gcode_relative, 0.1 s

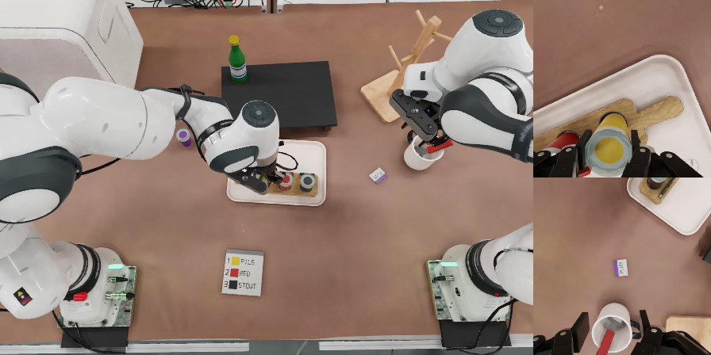R 307 -335 262, 0 0 -100, 83 56 0, 58. L 268 48 66, -1 1 -100, 48 88 1, 44. Camera -96 26 1037, 35 1 -94, -1 -100 -2

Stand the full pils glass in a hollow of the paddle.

T1 G91 G1 X0.0 Y0.0 Z0.0 A0.0 B0.0 C0.0 S57.8
T2 G91 G1 X0.0 Y-0.2 Z-2.0 A0.1 B0.1 C0.0 S3.7
